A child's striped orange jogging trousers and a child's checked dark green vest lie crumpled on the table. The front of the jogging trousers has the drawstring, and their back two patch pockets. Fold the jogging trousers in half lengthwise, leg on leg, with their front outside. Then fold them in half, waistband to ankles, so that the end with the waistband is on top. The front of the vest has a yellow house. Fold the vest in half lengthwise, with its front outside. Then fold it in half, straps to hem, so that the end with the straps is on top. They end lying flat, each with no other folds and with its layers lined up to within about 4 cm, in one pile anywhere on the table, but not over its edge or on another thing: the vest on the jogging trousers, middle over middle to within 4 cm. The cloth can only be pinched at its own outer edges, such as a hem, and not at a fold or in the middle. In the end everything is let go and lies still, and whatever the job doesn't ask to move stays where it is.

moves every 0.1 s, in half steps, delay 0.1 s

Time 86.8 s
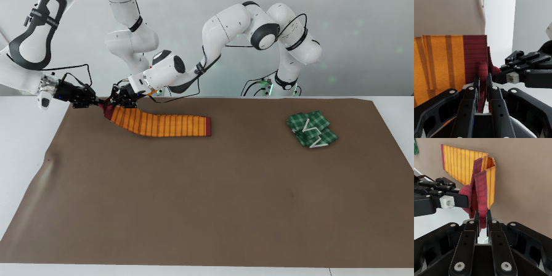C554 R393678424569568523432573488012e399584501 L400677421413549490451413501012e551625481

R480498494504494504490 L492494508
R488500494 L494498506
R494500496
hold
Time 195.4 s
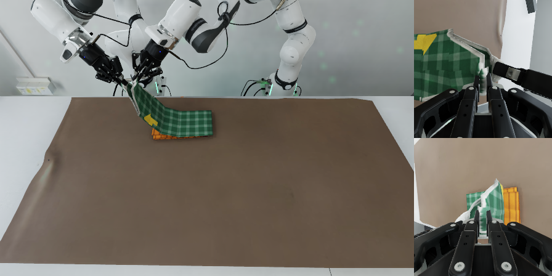C554 R425652421564572474426567503012e393597557 L432649426435568467430429492012e561606525

R478518496492500504490 L482542466496488500490
R478518496492500504490 L482544466496488500490
R478518496492502502490 L484542466496488500490
R482514494492502502490 L488540464496488498490
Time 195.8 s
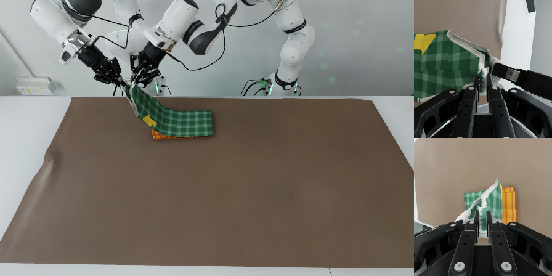C554 R423653421564573474425566503012e393597557 L430651426434568467430429492012e559607525

R484510494492502504490 L492536464496488498490
R488506492492502504490 L496534466496488500490
R490506492492502504490 L498534468496488500490
R490504492492502504490 L498532468496490500490
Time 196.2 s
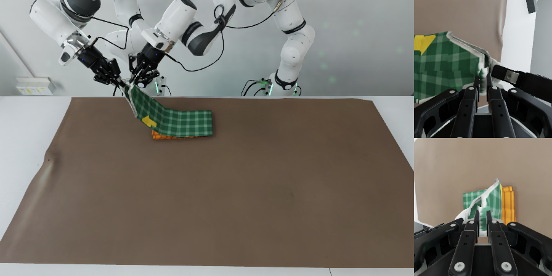C554 R422654421564573474425567503012e393597557 L429652425435568466430429491012e557609524

R490504492492502504490 L498530472496490498490
R492504494494502502490 L498522480496494498490
R496502498 L496510490
L498502498
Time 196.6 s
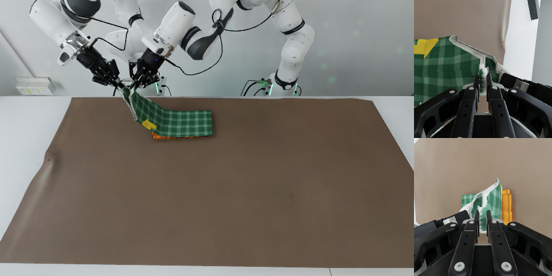C554 R421655420563573472425566502012e393597557 L429656421437568462430429489012e555611524

L500496502
R504496500 L502494502
R504496500 L504494502
R504496500 L504496502
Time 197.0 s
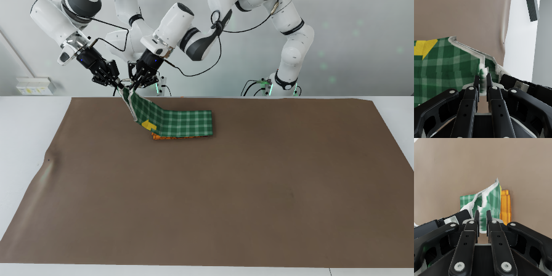C554 R421655420562573471424565502012e394597558 L428656421437567462430429490012e554612525

R504496500 L504496504
R504496500 L504496504
R504496500 L504496504
R504498500 L504496504
R504498500 L504498504
L504498504
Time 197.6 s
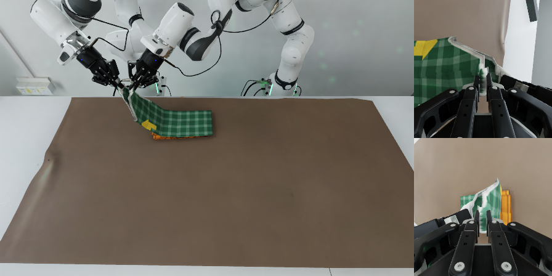C554 R421655420562573471424565501012e394598558 L428656421437567462430429490012e554612525

L504500504
L504502504
L504504504
L504506506
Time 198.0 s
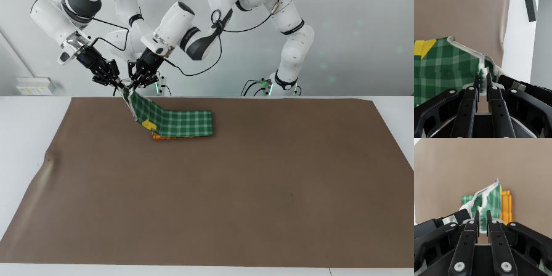C554 R421655420563572471425566501012e394598558 L428655421436567462431429490012e554612524

L504506506
L504506504
L504504504
L502504504
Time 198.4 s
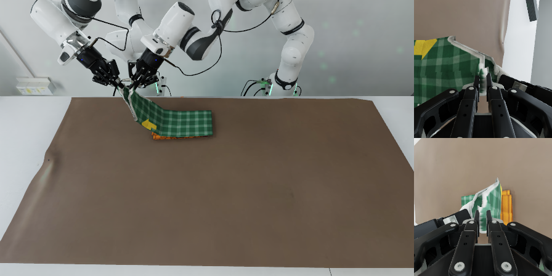C554 R421655420563572471425566501012e394598558 L429655421437568462430429490012e554612524

L502502504
hold
hold
hold
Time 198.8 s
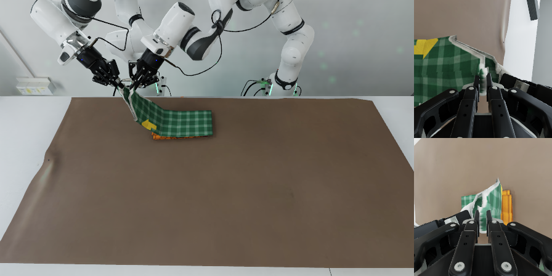C554 R421655420563572471425566501012e394598558 L429656421437568463430429490012e555612525

hold
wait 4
R478516498500498496490 L480512498500498504490
R458530498500498494490 L458526496498498508490
R440544496500498490490 L438538494498498512490
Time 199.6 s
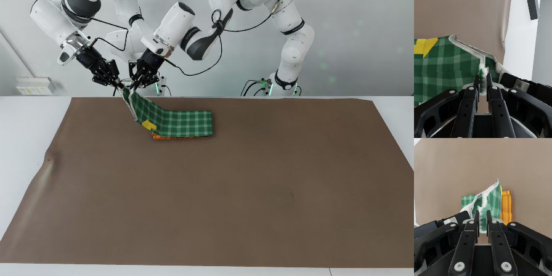C554 R419655420564571471426567501012e393598558 L428657423436568464430429490012e554612524

R430554494500500490490 L424542484496498514490
R426558490502498490490 L416544474494496514490
R424562486504498492490 L410546466492496514490
R444550484506498496490 L428536466492496512490
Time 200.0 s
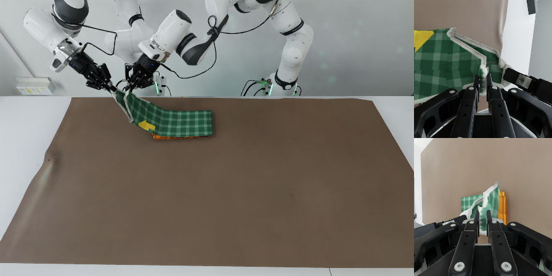C554 R409662421570564468432573499012e390598557 L419663424432564465435425489012e550616522

R448546484508498498490 L430536468492496510490
R452540482508496498490 L434534470492496510490
R448536480506496498490 L434530474492496512490
R456526480506496500490 L446524474494496510490
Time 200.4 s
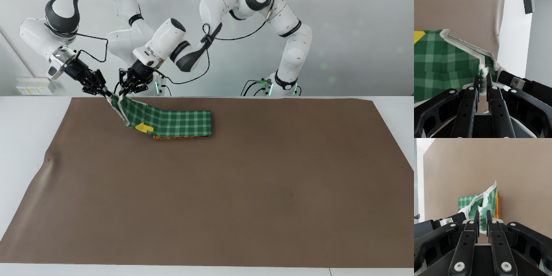C554 R404667421571562468434575500012e389596554 L413666423430562464437423490012e546621520

R460524482506496500490 L450524474494496508490
R464520484506496500490 L454522474494496508490
R464518486506496500490 L456520474496496510490
R464518488508496500490 L458522476496496510490
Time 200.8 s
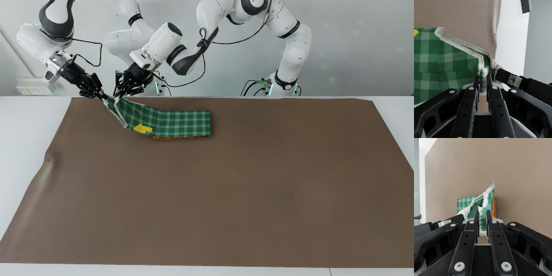C554 R400670420572561468436577500012e387595551 L409668423429560463439421491012e544626518

R466516488508496500490 L460524476496496508490
R468516488508496500490 L462522476496496508490
R468518488506494502490 L462522476496496508490
R470516490506494502490 L466520476498496508490
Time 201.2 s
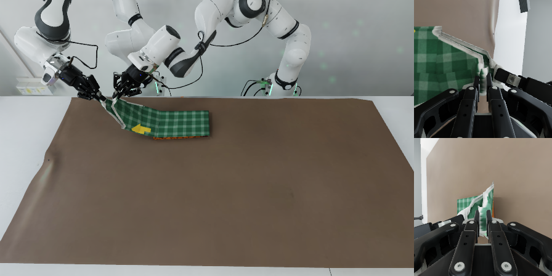C554 R398672420573560468437577500012e386594549 L407670423428559463440421492012e542628517

R474512490506494502490 L470518476498494508490
R478508490508496502490 L474516476498494506490
R482506490508496504490 L478514478498494506490
R482506492508496504490 L480514480498494506490
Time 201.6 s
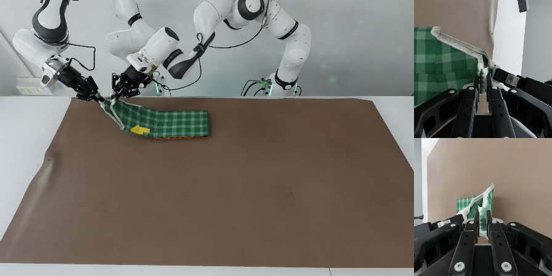C554 R397672419574559468437578500012e386594547 L405670422428558463440420492012e541630516

R484506492506496504490 L480514478500494506490
R484508492506496504490 L482514482498496506490
R488512494506498504490 L482510490
R494514496506498502490 L486504498
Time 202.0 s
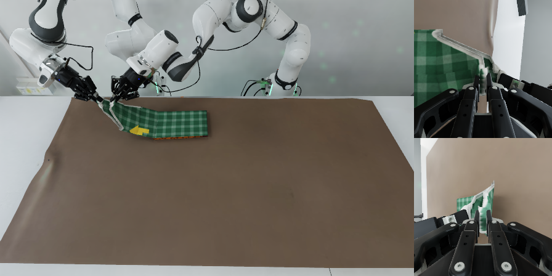C554 R395672419574561470436577500012e387592545 L404672419427556461442419491012e540632515

R498510498 L492496504
R500506502 L498492506
L502490504
R502496504 L504492502
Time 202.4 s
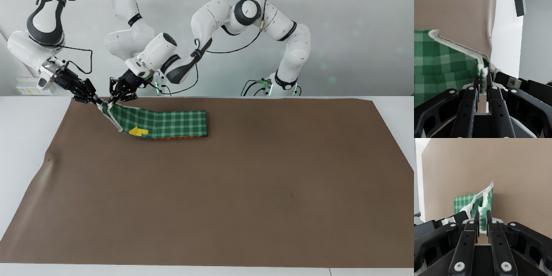C554 R394674418573562472436576501012e387591541 L402673420427555461443418492012e539634514

R502494504 L506494500
R502494504 L506496500
R502494504 L506496500
R502494504 L506496502
R502494504 L506496502
R502494504 L506498502
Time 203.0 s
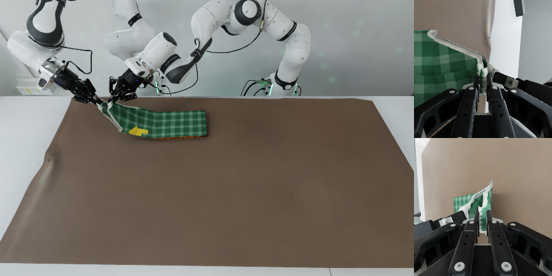C554 R394674418573562472436577501012e387591541 L402672419426555461443418492012e539634514

R502494504 L506502502
R502494502 L506506502
R502494502 L506506504
R502496502 L504506504
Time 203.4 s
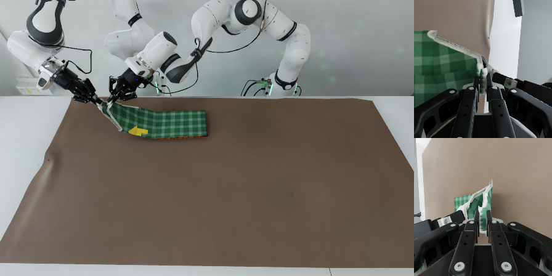C554 R394673418573561471436577501012e387591542 L403672419426555460443418491012e539634514

R502500504 L504504506
R502502504 L502502506
R502504502 L502502508
R502506502 L500502506
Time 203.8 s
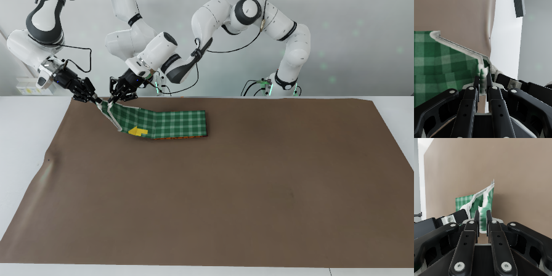C554 R394673418574561471436577500012e387591542 L403672419427555461443418491012e539634514

R502504502 L500500504
R502504502
hold
hold
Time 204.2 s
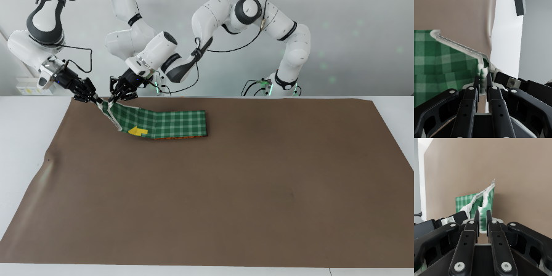C554 R395673419574561471437577501012e387591543 L403672420427556461443418491012e540632515

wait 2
R524488506500502508490 L526486506502500494490
R550474512500502512490 L550474512502500488490
R572464518500502518490 L574460520502500484490
R562468518500502516490 L568464520502500486490
R562470522498502518490 L576468524504500486490
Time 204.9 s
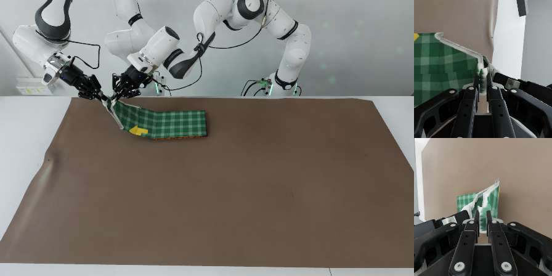C554 R404668420571565472433574501012e390593548 L409667421429559462439421491012e543627518

R564472524498502518490 L582472524502500484490
R572472524500502520490 L588470522502498482490
R558480520500502518490 L572476518500498486490
R560480516500502516490 L576476518502498490490
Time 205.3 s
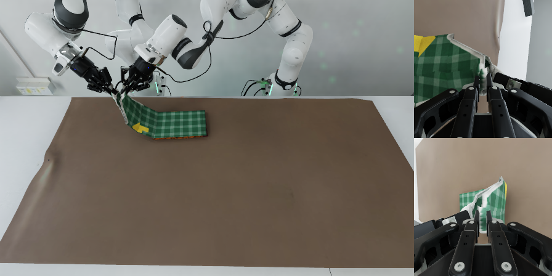C554 R414663423566569472428569500012e394597557 L420662424433564463434425490012e549618524

R564480514500502516490 L580478516500498492490
R574478512502502516490 L588476514500500492490
R560484510500502514490 L572478514498500492490
R566486506500502514490 L574480514
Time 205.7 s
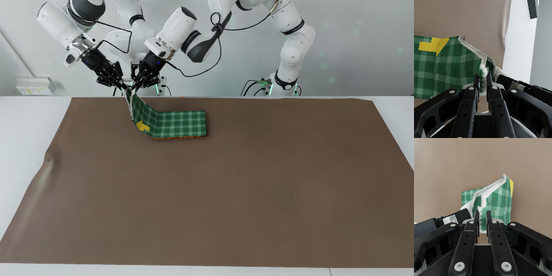C554 R425659425560575472422563500012e397600563 L433659426435567463432428488012e557610529

R574488506500502512490 L580482512
R588486504500502514490 L588482510496502500490
R578488502500500510490 L572482508
R586494502500500512490 L574492510
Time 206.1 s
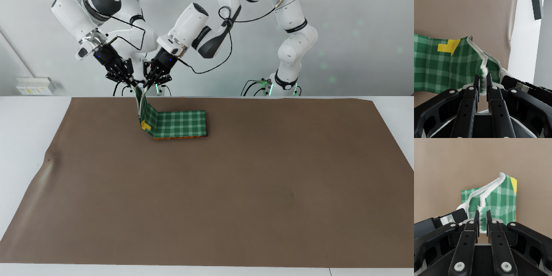C554 R434657426554579471418557501012e399601565 L444658427436568463431429488012e564604532

R590504502500500516490 L576498510
R602510504500500522490 L584502508
R586510504500498518490 L564496508496500504490
R584520504500498518490 L560504508496500506490
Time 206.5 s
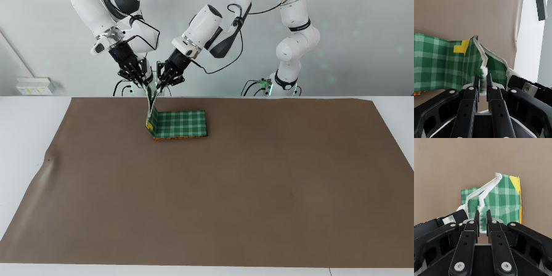C554 R446658427545584471412547502012e401601565 L456662428437569464430430489012e573598532

R582528502502498516490 L560512506496498506490
R590538502502498518490 L566518502494498506490
R578536498504496516490 L552508502494498506490
R578546496504496512490 L548514500496498506490
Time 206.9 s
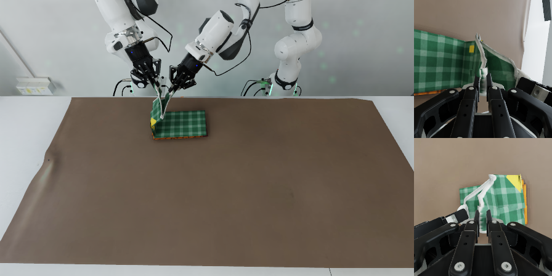C554 R455661429536588469408539502012e404601565 L467669429437569464430430488012e581593531

R578554492506496508490 L544518500496498506490
R586566492506496506490 L548526496494498506490
R578558494508496504490e516456442 L536514494494498506490
R578562496508496502490e518456438 L534520494496498506490
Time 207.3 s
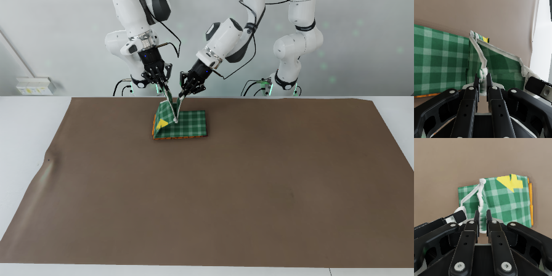C554 R464668429531590468406533502012e406599562 L477678431438570464429431489012e587590525

R580564496508496500490 L534522492496498506490
R580566496506496498490 L534526490496498504490
R584574498506494498490 L536534490
R586578502508494498490 L536538488
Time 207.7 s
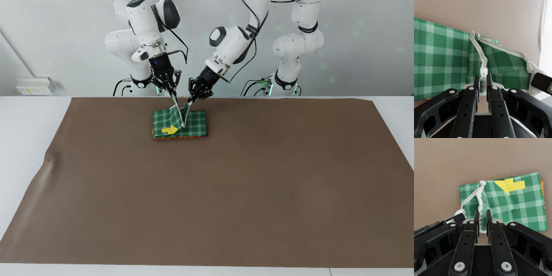C554 R471676429530590468405532502012e408595558 L485689433438570466429431488012e591587517

R576568502508494498490 L524522482496496504490
R574564502508496496490 L520514476492496502490
R570560502508496496490 L516510474490494500490
R568558504508496496490 L518510472488494498490
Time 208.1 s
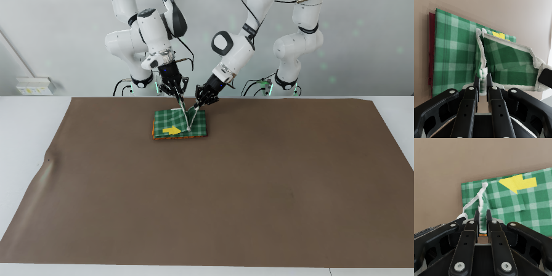C554 R477683428530590468405532502012e410592552 L491697434437571469429431487012e591587515

R558546506508496496490 L510498470486494498490
R556542506508496496490 L508496470484494498490
R552538508508496496490 L504492470486494498490
R552536508508494496490 L504492470486494498490
